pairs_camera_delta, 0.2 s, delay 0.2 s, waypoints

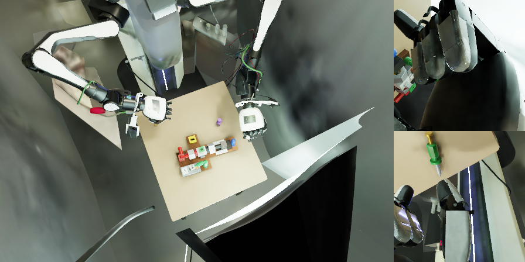R -165 -81 1462, 14 -35 93, -98 -15 10, 34, tips 43 103 66, 46 44 72, 22 75 5, 35 74 -9, 46 75 -28. L 226 1 1433, -29 46 84, 5 88 -47, 35, tips 38 -104 73, 39 -44 75, 22 -73 14, 36 -74 -2, 51 -73 -16. Camera 1452, 0 -28 -96

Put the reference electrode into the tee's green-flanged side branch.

R: position x=-18 y=-4 z=+17 rotation rx=+0.6 ry=-0.6 rz=-0.2 grip=-2 thumb thumb_x=+0 thumb_y=+0 thumb_z=+0 index index_x=+0 index_y=+1 index_z=+0 | L: position x=+0 y=+0 z=+1 rotation rx=+0.2 ry=-0.1 rz=+0.1 grip=+6 thumb thumb_x=+0 thumb_y=+1 thumb_z=+0 index index_x=+0 index_y=-1 index_z=+0 middle middle_x=+0 middle_y=+0 middle_z=+0
